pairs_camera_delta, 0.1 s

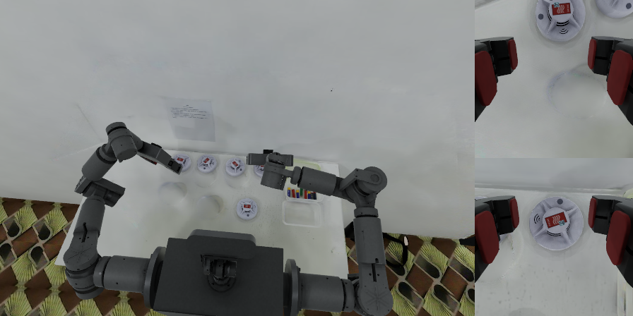R 128 15 1408, -1 3 100, 100 4 0, 106. L -329 33 1357, 13 28 95, 89 39 -24, 106. Camera 1271, 1 -53 -85

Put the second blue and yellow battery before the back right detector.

R: position x=+0 y=-6 z=-13 rotation rx=-0.1 ry=+0.1 rz=+0.2 | L: position x=+0 y=+0 z=+0 rotation rx=+0.0 ry=+0.0 rz=-0.1
